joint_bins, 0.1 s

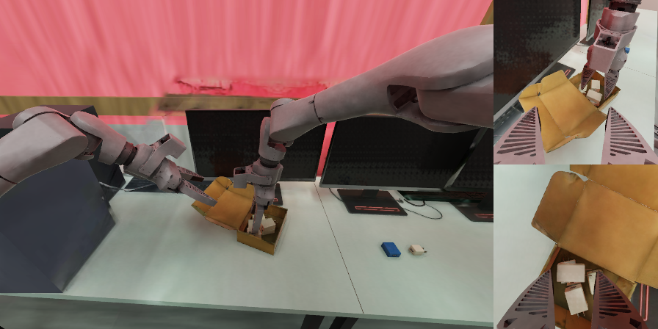R joints 58 -10 -129 -78 67 -38 43, 533 7 67, -1 14 -99, 100 5 0, 77. L joints 24 68 15 -118 -41 56 -52, 535 163 196, 34 -62 -71, -88 -48 0, 119. Base. Camera 49 24 607, 84 2 -54, 3 -100 1

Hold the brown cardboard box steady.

129 128 128 128 128 128 129 164 128 128 128 128 128 128 128 252 128 128 128
